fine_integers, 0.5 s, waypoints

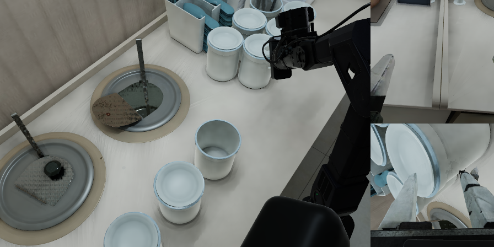R 287 -600 137, 49 -49 -72, -51 51 -69, 45. L 130 330 166, 98 -1 -20, -1 -100 0, 101. Camera 137 22 716, 31 -45 -83, -82 -57 0
28682,-60027,13656,-10259,24749,-9893,4472,13001,32993,16621,24320,-61,19798,10100

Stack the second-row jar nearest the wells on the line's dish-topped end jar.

28796,-60191,12256,-10415,25012,-9471,28,13001,32993,16621,24320,-60,19798,10100
